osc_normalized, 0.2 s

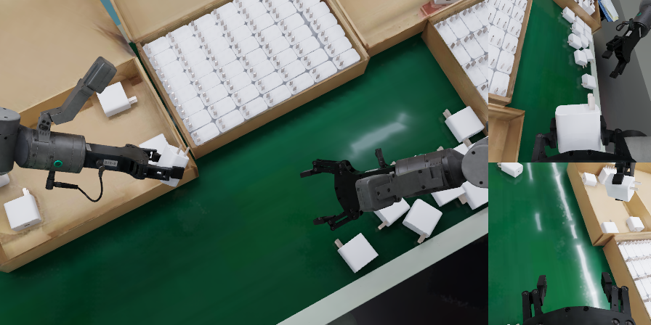R 335 -104 170, 7 85 -52, 93 13 34, 70. L 418 119 185, -13 -88 -46, -64 -28 71, 50. Camera 124 46 1097, 29 -5 -96, -16 -99 0

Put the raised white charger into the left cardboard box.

[-0.097, -0.123, -0.070, -0.292, 0.013, 0.047, -1.00, 0.086, 0.165, -0.060, 0.276, -0.150, -0.113, 0.77]
